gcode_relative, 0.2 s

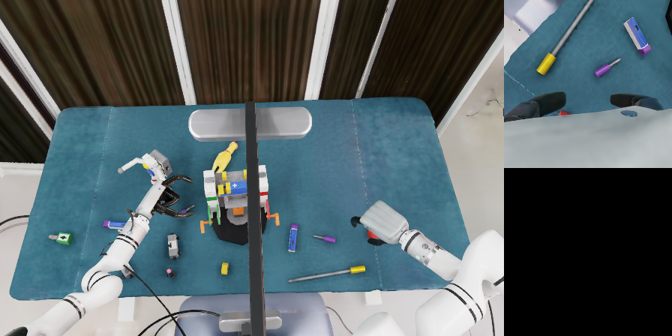R 336 -324 165, 1 33 -94, 72 65 24, 47, tips -11 92 128, -26 130 150, -24 69 86, -40 74 74, -55 78 62. L 444 144 229, 6 -97 -23, 99 3 12, 84, tips -10 76 139, 1 149 151, 10 72 83, 28 75 80, 45 79 71. Camera -43 0 1238, 49 -2 -87, -6 -100 -1

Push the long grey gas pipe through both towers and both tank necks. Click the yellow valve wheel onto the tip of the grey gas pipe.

T1 G91 G1 X-8.4 Y-10.7 Z-12.3 A1.7 B3.3 C-4.0 S39.3
T1 M100 (thumb) 0.5 1.5 -1.7
T1 M100 (index) 0.0 -2.4 -0.3
T2 G91 G1 X-16.1 Y16.6 Z-18.0 A5.3 B0.3 C1.4 S76.4
T2 M100 (thumb) -0.1 2.4 -1.4
T2 M100 (index) 0.2 -2.0 0.3
